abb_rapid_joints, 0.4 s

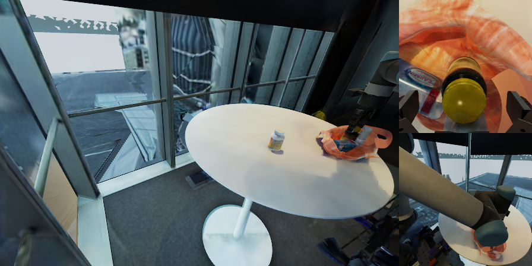R joints -231 -72 107 -124 -90 -47, 453 -342 107, 0 1 -100, -7 -100 -1, 85. Camera 295 580 430, 72 -47 -51, -53 -85 4
MoveAbsJ [-230.8,-71.9,106.9,-124.4,-90.0,-46.9], vmax, fine, tool0;
g_MoveTo 84.9;

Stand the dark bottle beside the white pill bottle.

MoveAbsJ [-230.8,-72.1,107.1,-125.1,-89.9,-46.9], vmax, fine, tool0;
g_MoveTo 45.0;
